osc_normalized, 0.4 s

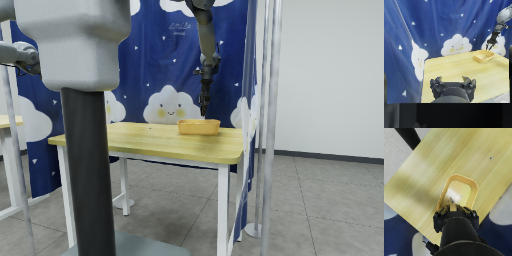R 605 -216 109, -7 9 -99, 76 64 0, 24. L 293 324 225, 77 -23 -59, -29 -96 0, 89. Camera -587 -595 265, 92 34 -18, 35 -94 -1

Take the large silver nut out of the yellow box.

[0.001, 0.008, -0.083, -0.002, -0.003, 0.001, 0.49, 0.000, 0.000, 0.000, 0.000, 0.000, 0.000, -1.00]
